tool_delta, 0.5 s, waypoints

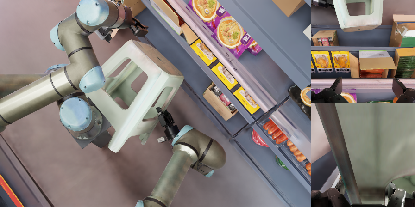R 26 1959 385, -43 -7 90, -34 -91 -23, 72. L -63 1230 549, 36 88 32, -65 -2 76, 88. Camera 1655, 0 98 20, 100 0 0

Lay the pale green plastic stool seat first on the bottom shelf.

R511485518499495519462
